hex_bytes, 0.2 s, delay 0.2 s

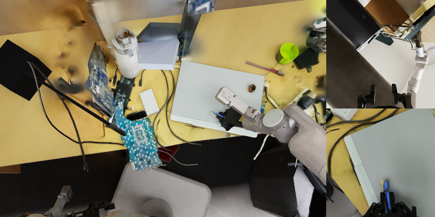R 205 949 202, -44 85 29, 57 2 82, 9. L -170 948 -115, 95 19 23, -4 -67 74, 33. Camera 1000, 0 97 24, 100 0 0

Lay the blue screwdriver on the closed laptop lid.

79D8E37C68D67FA6B2FFF800800800800800800833
